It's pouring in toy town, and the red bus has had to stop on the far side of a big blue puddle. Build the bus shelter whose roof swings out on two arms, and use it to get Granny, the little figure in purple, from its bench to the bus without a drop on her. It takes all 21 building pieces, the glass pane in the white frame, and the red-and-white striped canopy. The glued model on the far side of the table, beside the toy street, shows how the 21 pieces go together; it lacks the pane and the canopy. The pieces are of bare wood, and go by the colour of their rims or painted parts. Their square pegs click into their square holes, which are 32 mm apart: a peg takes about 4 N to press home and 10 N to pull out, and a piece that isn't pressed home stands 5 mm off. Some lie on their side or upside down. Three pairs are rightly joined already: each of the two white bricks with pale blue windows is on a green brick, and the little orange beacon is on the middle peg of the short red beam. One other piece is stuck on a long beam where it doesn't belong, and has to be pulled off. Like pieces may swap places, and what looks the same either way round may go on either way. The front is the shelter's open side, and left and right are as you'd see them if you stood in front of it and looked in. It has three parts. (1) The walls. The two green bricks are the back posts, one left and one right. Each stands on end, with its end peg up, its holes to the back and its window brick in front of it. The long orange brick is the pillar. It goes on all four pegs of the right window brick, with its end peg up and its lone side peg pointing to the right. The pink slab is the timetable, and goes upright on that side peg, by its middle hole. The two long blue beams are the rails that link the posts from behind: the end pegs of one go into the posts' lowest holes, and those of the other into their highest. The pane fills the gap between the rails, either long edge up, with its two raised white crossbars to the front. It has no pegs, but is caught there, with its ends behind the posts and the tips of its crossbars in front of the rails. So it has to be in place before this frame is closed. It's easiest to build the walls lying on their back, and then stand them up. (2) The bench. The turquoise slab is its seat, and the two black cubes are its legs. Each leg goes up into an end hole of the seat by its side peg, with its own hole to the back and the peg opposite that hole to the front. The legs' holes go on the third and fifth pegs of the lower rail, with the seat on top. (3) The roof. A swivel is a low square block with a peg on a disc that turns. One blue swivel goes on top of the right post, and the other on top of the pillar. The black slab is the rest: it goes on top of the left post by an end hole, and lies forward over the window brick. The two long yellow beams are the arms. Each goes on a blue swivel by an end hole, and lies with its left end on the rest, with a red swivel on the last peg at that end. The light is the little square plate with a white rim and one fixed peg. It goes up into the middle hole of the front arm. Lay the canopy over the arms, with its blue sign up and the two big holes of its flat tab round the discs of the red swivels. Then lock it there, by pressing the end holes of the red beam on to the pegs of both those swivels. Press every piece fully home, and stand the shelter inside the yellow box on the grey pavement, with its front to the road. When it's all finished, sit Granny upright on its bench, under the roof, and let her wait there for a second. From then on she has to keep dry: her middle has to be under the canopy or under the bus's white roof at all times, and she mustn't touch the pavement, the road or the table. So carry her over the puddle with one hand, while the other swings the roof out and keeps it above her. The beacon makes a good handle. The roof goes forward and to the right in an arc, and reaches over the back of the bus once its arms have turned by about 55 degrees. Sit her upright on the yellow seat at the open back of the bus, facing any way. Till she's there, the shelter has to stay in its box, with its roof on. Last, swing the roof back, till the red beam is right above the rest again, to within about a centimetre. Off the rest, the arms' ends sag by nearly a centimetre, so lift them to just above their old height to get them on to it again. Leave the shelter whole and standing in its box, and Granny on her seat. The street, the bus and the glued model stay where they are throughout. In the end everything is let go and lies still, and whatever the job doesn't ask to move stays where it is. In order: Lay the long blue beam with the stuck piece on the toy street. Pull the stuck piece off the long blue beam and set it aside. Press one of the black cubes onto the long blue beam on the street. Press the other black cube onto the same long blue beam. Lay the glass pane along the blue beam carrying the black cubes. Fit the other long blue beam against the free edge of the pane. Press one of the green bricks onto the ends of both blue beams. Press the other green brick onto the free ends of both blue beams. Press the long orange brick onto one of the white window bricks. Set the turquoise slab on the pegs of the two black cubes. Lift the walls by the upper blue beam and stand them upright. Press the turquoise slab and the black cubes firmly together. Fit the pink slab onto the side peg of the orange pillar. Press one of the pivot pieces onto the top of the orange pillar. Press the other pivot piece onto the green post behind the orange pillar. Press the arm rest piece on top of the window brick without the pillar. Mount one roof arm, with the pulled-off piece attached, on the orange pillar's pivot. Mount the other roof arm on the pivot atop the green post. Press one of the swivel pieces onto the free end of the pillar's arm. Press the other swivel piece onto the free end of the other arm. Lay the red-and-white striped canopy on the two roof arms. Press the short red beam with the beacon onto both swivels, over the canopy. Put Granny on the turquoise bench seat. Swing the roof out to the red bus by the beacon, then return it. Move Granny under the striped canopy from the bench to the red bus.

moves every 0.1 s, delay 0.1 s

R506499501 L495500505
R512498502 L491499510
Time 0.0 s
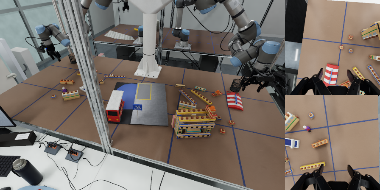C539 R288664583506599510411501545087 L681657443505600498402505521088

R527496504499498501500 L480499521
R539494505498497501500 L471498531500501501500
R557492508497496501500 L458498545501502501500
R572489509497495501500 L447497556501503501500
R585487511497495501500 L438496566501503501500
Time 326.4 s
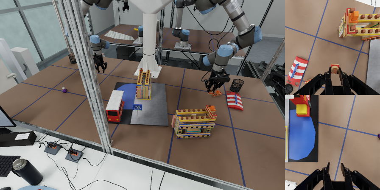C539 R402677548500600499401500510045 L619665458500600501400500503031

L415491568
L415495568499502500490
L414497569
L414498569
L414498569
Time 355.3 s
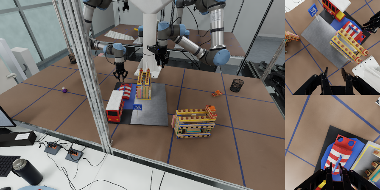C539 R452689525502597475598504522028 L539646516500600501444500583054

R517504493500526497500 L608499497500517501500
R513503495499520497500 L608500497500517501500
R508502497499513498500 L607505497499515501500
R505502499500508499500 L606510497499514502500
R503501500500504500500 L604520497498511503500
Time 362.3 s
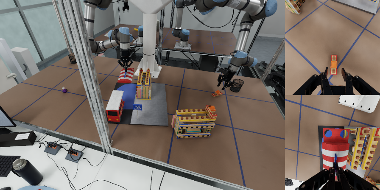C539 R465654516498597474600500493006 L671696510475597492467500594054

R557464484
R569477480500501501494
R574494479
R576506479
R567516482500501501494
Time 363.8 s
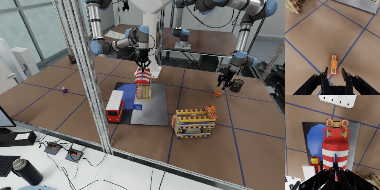C539 R500651506497597474600501491006 L671696510475597492467500594054

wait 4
R500500505
R501500511
R502500519
R502501527501500500494
R502503529
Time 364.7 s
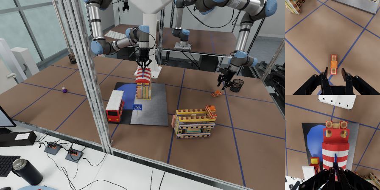C539 R501651508497597474600501491006 L671696510475597492467500594054

R502504529
R501507522
R501509515
R500511509
R499512505
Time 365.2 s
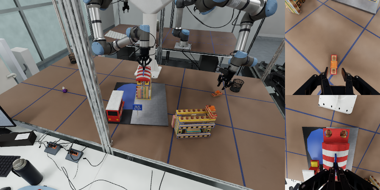C539 R502652515497597475600501491006 L672696510475597492467500594054

R499509502
R499507501
R499505500
R499504500
R499503500
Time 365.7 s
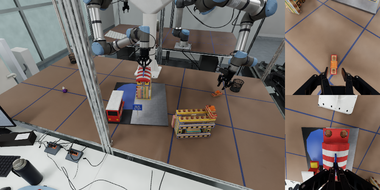C539 R502654516497597475600501492006 L672696510475597492467500594054

R499503500
R499502500
hold
hold
hold
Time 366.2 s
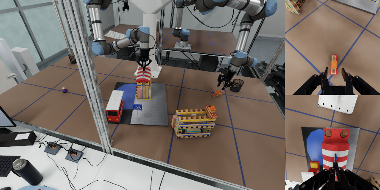C539 R502655516497597475600501491006 L672696510475597492467500594054

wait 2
R501500501
hold
R501501501
R501502501
R501502500
R501503500
R500503500
R500503500
R500503501
R500502501
R500502502
R500502502
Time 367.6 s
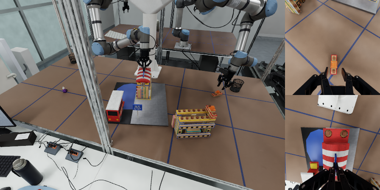C539 R502656516497597475600501491006 L672696510475597492467500594054

hold
hold
hold
R499500500
hold
R500500499
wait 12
R500500500501500500514 L500506499
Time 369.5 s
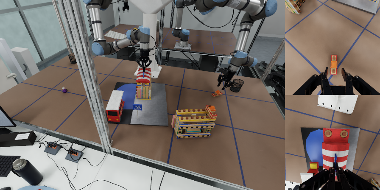C539 R502656517497597475600501491006 L672696510475597492467500594054

R500500500501500500514 L500513499
R500500500500500500514 L499518498
R500500500500500500514 L497521497
R500494502500500500509 L496521497
R500488504 L496519498
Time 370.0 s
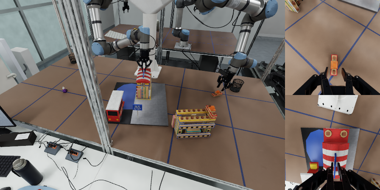C539 R502656517497597476600501491020 L671700509476597492467500594054

R499477507 L495519498
R499467509500499500500 L495519498
R493469510500496500500 L494519498
R488474511501494500500 L494518498
R477486512501489501500 L495515498
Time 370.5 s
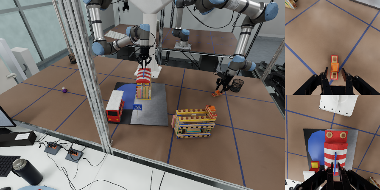C539 R501650518497597476600501492020 L670705509476597492467500594054

R467497513502485501500 L497511499
R452509516503479502500 L498506499499500500460
R440516518504474503500 L499502500499500500460
R428522521504468503500 L499500500499500500460
R417525524505463504500
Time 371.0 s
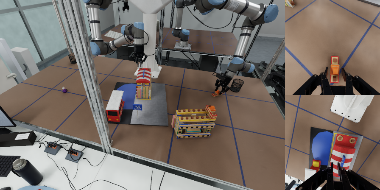C539 R490649523499598478599503510020 L669708509476597492467500595049

R410528526505459504500 L500499500500500500460
R405529528506457504500 L500499500500500500470
R403530529506456504500 L500499500500500500470
R402530529506456504500 L501499500500500500470
R402530529506456505500
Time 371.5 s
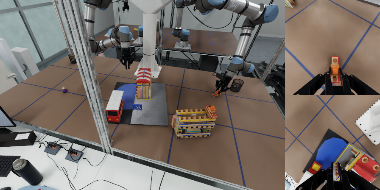C539 R464658530503599485587505550020 L669708509475597491467500595031

R401530529506456505500
R402530530506456505500
R402530530506456504500
R407528528505458504500
R411527527505460504500
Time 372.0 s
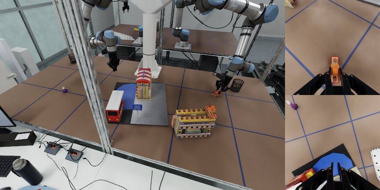C539 R434667539503600493555504583020 L669708509476597491467500595031

R420524524504464503500
R428521522504468503500
R440518518504473502500
R449516515503478502500
R461512512503483502500
